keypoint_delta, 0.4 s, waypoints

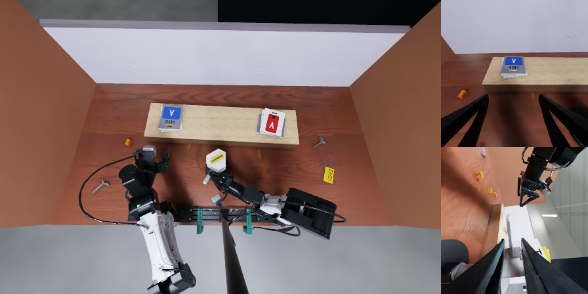R -27 735 135, -87 0 49, 4 -100 8, 27. L -256 691 229, 5 38 92, 100 0 -6, 78. Camera 896, 1 94 34, 100 -1 0

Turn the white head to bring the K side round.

R528493490501508499502499501 L535452526515539460562542486
